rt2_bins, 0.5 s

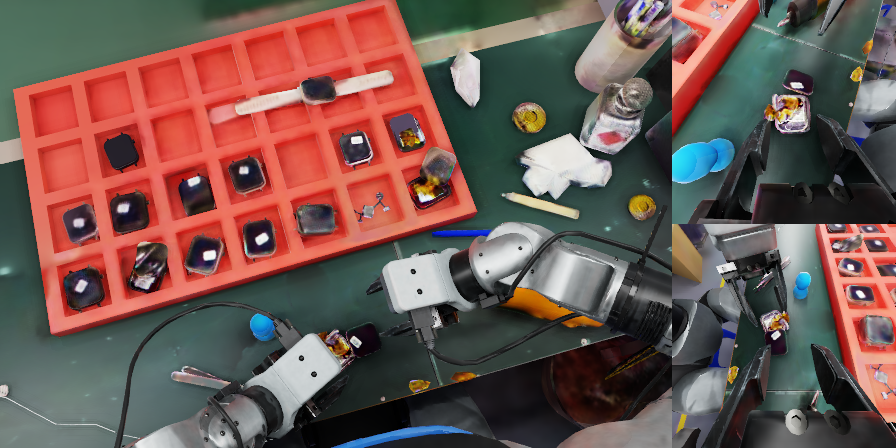R 189 -60 62, -1 75 -66, 100 1 -1, 41. L 154 13 13, 29 -66 -70, -91 -41 1, 47. Camera 102 14 716, 29 -8 -96, -26 -97 0

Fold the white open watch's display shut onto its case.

0 124 130 122 129 127 139 128 129 128 128 125 127 128 111
